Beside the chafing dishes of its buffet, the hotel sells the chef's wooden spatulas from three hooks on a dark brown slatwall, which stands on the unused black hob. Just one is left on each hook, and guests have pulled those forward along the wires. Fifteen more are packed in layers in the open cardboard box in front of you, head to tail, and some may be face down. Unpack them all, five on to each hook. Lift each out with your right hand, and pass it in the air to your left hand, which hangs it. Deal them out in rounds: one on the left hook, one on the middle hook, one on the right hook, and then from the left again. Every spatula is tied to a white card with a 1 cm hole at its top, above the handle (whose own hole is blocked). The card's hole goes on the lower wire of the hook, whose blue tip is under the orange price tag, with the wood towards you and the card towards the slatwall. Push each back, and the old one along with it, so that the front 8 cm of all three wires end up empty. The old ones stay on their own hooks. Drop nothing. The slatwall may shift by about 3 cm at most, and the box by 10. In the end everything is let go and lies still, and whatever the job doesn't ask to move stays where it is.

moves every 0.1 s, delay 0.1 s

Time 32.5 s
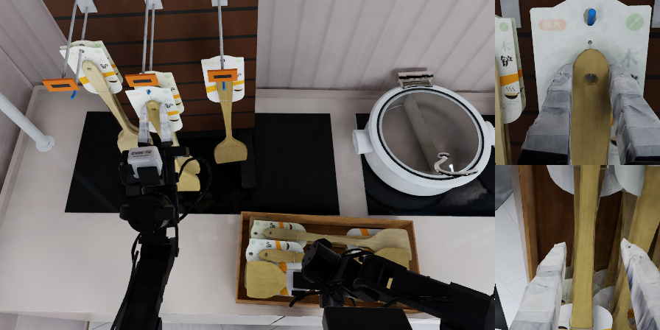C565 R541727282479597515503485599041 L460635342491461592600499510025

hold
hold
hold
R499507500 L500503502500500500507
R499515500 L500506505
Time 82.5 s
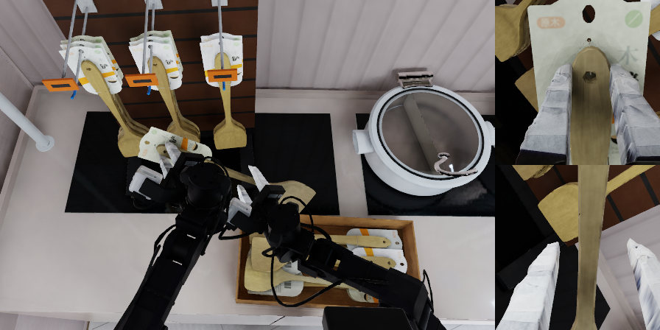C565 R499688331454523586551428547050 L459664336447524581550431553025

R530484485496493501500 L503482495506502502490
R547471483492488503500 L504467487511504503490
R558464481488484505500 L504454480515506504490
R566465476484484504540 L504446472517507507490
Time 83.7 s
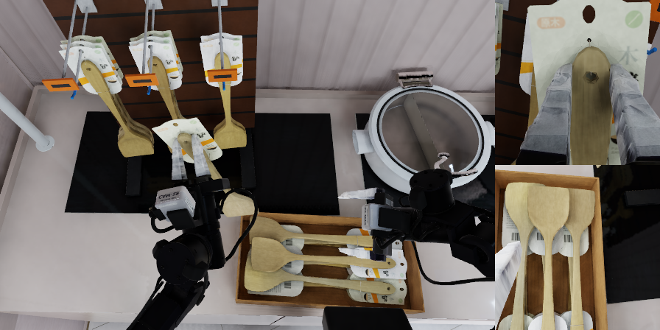C565 R552681298424564513506488599100 L481630326485462591598486511025

R530498477492496496500 L540519547498501515490
R514498488497498498500 L520513539498500509490
R506499497 L507509530499500503490
L499504516
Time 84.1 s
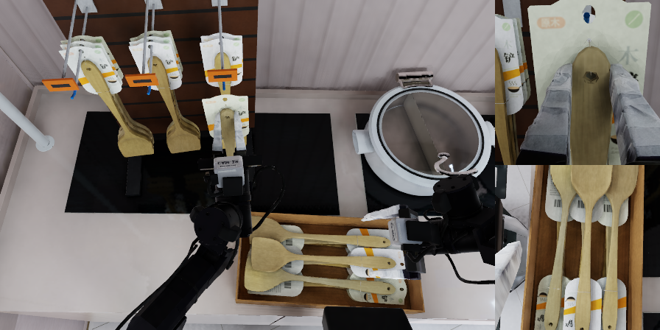C565 R559680292426567505502494600100 L492635339492462592600500509025

L500502506
L501501502
hold
hold
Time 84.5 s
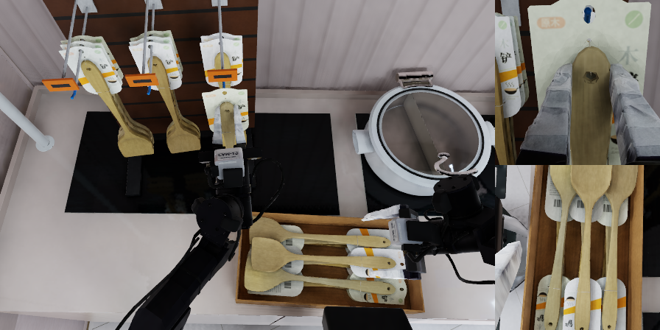C565 R559680292426567506502494600100 L492635342491462592600500509025

hold
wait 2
R496510504499501497488 L500500501
R492519507498501495488 L500500502
R483539510496501488482 L499500504
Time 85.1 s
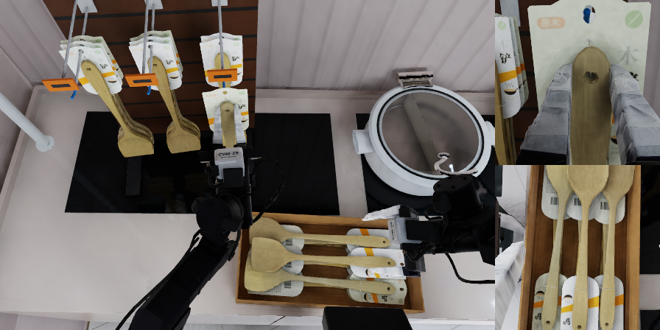C565 R559681293427568507503493600092 L492635342492462592600500509025

R477556513495502483487 L499500505
R472569510495502479481 L499502505
R472574506496502477487 L500502505
R475570499497500479482 L500502506
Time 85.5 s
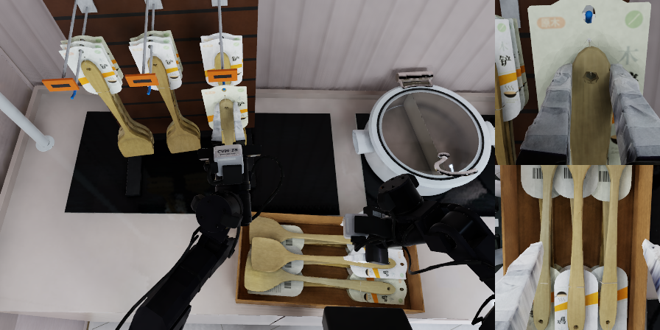C565 R551703299447584507507496600068 L491635343492461592600500509025

R478566497499499480487 L499502506
R485554495500499483481 L499503506
R488543494500499487487 L499503505
R494529496500500492493 L500502503
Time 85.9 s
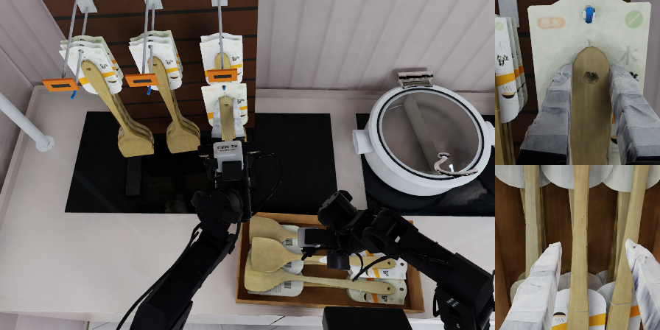C565 R544727299471596505506496600044 L491635345492461592600500509025

R496521497501500494500 L500501502
R499512498501500496500
R498507497
R499504498
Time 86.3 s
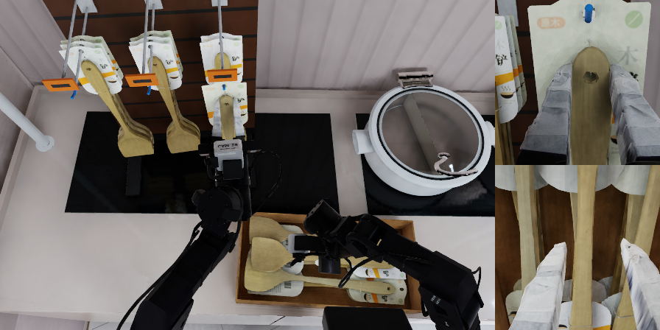C565 R543734298478597506506495600041 L491636345491462592600500509025

R499502498
R499501499
hold
hold
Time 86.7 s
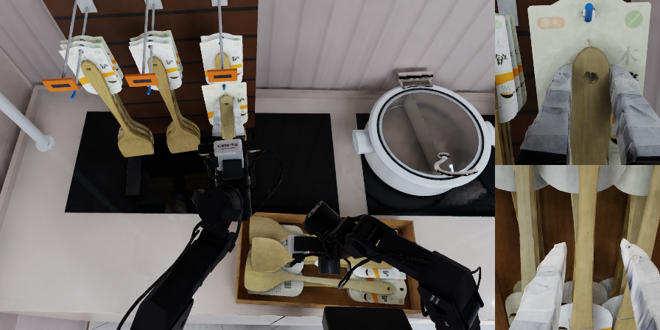C565 R543735298478597506506495600041 L491636346491462592600500509025

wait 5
R500507499 L500503502500500501507
R500515498 L499505504
R501523497 L498506508500499500517
R501525497 L499506510499499500517
R502521498 L499505520500500500510
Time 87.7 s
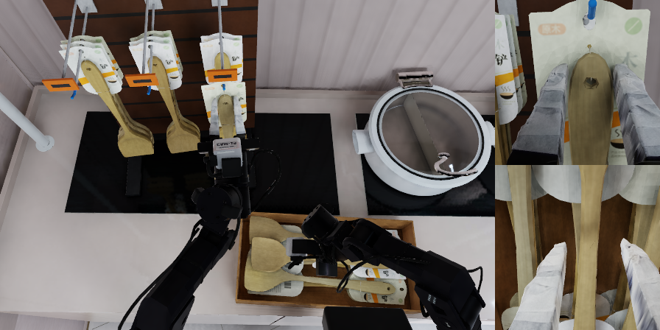C565 R542740298478597507506494600041 L491636347491461592600500510036

R502517499 L497503529
R502510500499500500491 L495504538504499502500
R501505500499500500491 L494505544508499503500
R502502501499500500464 L495509545510498502500
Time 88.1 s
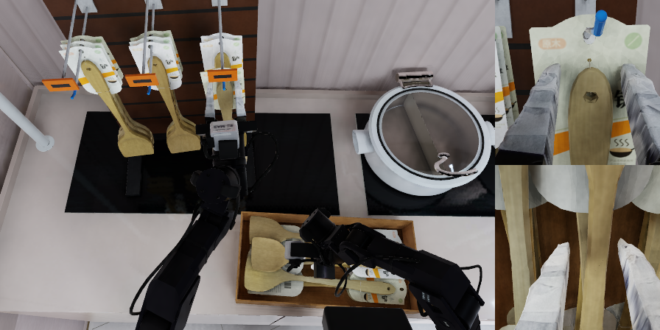C565 R542745297478597507506494600034 L490633356493454589600499508041

R501502501500500500468 L495511544510498502500
R501502501500500499484 L499513536505499502500
R501501501500500500485 L499514528
R501501500499500500485 L500510517
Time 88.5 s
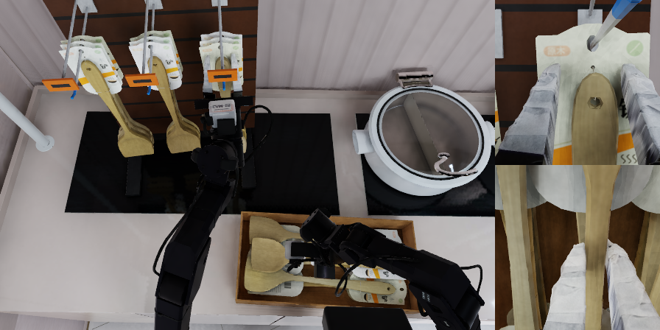C565 R542746297478597507506495600016 L488633369492443581600499509041

R501501501500500499485 L500508511
R501496501 L501507495
R501491500 L503507482495500500500
R500479500 L506503457492500500508
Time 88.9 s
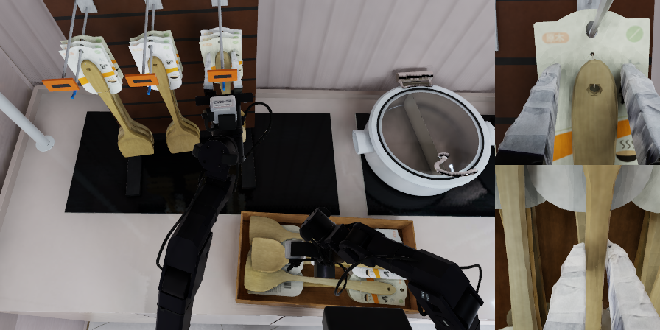C565 R543745297479598506506496600016 L488638371492446584600501509041

R499469501 L508491433492500499508
R497463502 L508482419493501497505
R497462501 L507479416493502497500
R497471500 L505481433495502498500
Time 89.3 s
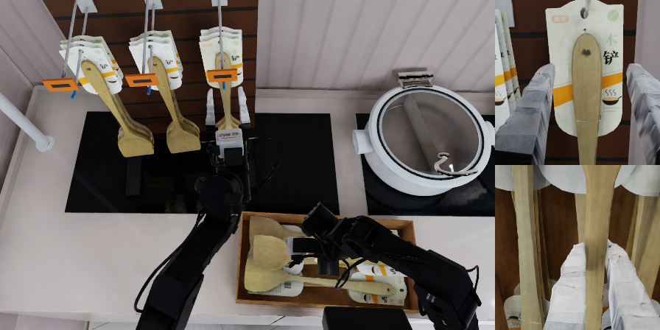C565 R544736297480598505505496600016 L491638350491457590599501511049

R497479500 L503483451497502498500
R498488500 L501490474
R498494499 L501498490
R499497499 L501502497
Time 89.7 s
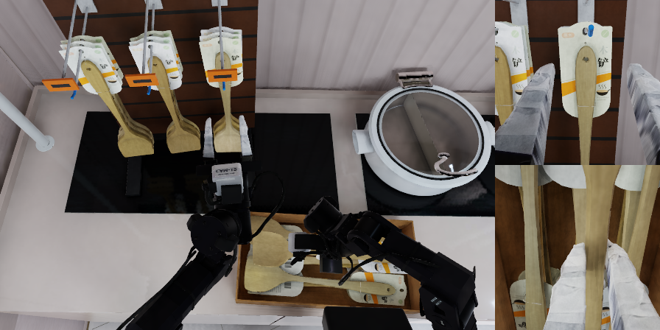C565 R543729298479598506505495600016 L491632334491460591600499509049

R499497499 L501503499
R499497499 L501503500
R499497499 L501503500
R499498499 L501502500
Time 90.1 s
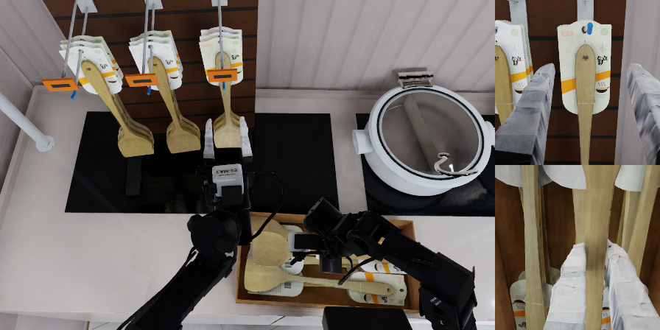C565 R543729298479598506505495600016 L492633334491461592600500509049

hold
hold
hold
hold
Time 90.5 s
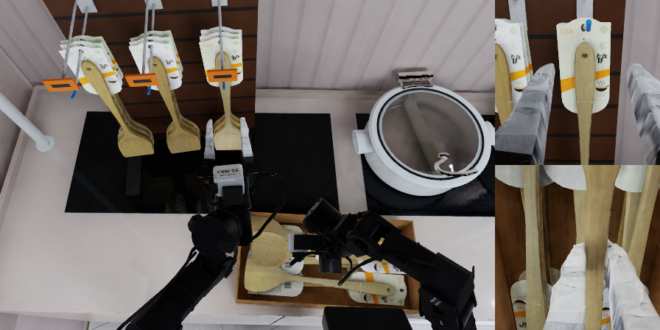C565 R543729298479598506505495600016 L492633334491461592600500509049

hold
R498493503502503502490 L500502500500501498500
R496486507505505504490 L499504500500501496500
R492469516512510510490 L496507498499501492500
R488456523517516515490 L495508497499501488500
R486443529519521520490 L494509495500501484500
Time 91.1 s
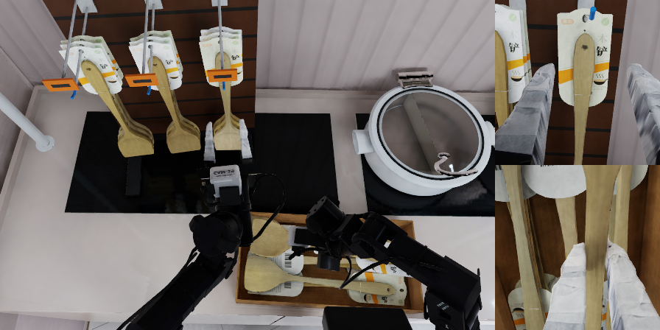C565 R540719304471593524522482596016 L491637334489465593599490508049

R485438532520523523490 L494510493500502481500
R484435536521526526490 L494511492500503479500
R484432537520527529490 L494509491501503478500
R485434537518527533490 L494507490502503476500
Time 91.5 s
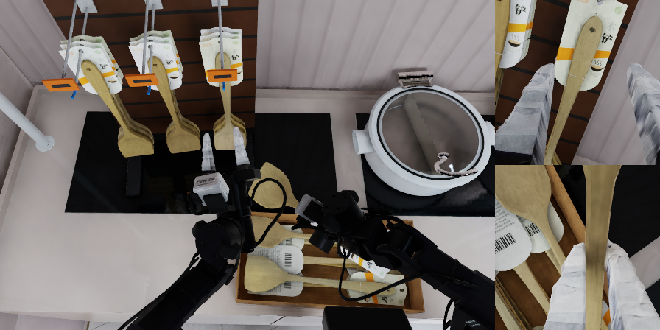C565 R535699316461573556558472576016 L489641332482469594593465506049

R486437538517528535490 L494507489503503475500
R489443535516527536490 L495507489504503475500
R489448532514526537490 L496507490504504475500
R491459527512524538490 L497507490504504475500
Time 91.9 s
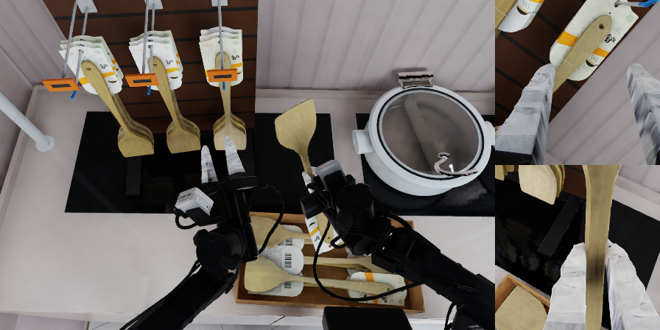C565 R532673331464535587592497539016 L486645329476474593574433501049

R492466524512522539490 L496506490504503475500
R496473517511521541490 L497506491504502476500
R498478513510519542490 L498507492504502477500
R499484506509516543490 L499508494504502477500
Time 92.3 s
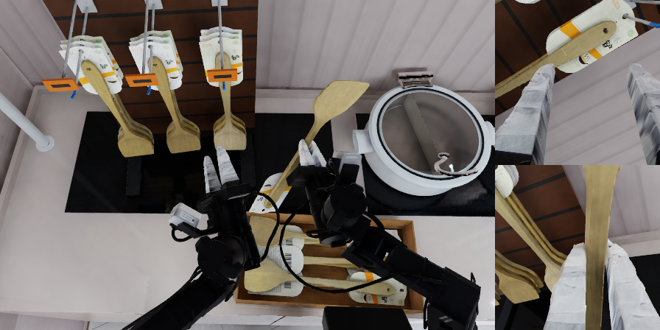C565 R530660341485504599588546511016 L485648326470480593545411495049

R502487501509515544490 L499509495504501478500
R504492494509513543490 L499510497504501481500
R506493489509510543490 L500512498504501483500
R506496487508507538490 L500513499503499486500
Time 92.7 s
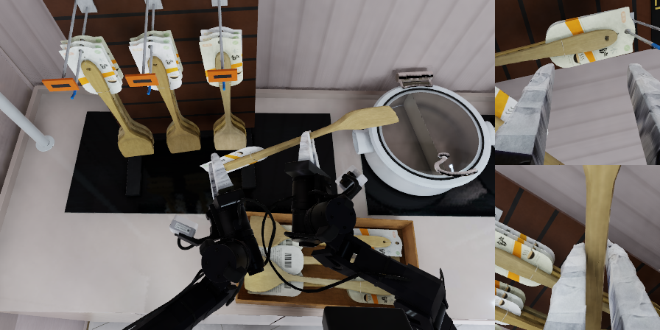C565 R531657340509490599546589505016 L484652324466485593515402490049

R507495486507505534490 L501512500502499488500
R506496489505503525490 L502510502501500492500
R504497492504502516490 L502507502500500496500
R503497496502501508490 L501504501
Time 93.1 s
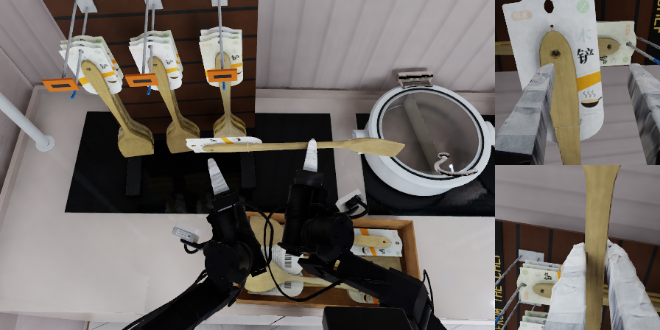C565 R533656336521488597507599511016 L484656323463488592500401487049

R501498499501500503490 L501502501
R501498500
R501498500
R501498500
R501498500
R501498500
hold
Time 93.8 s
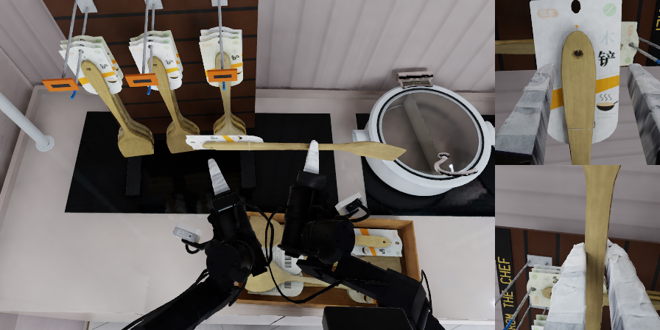C565 R534655335522488597503599512016 L484657324463488592499401487049

hold
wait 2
L498502504
L496504508501499499500
L494504513
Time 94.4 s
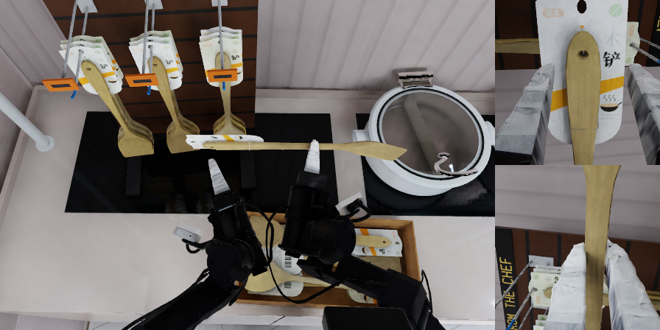C565 R534655335522488597502599512016 L484657324463489592498401487049

L495504516500499499500
L496502516
L497499515
L498498513500499500492
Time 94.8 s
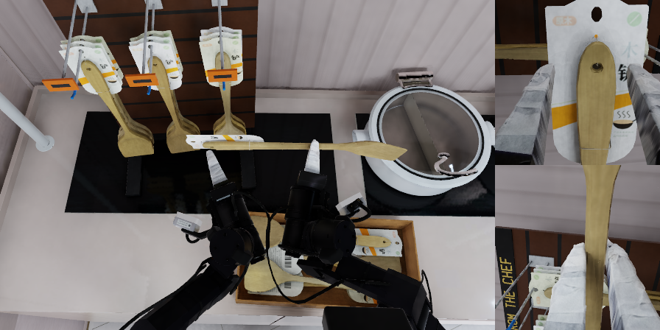C565 R534655335522488597502599512016 L483659330462489592497401487049

L498498512500499500492
L499498509
L499499506
L500499503500500501460
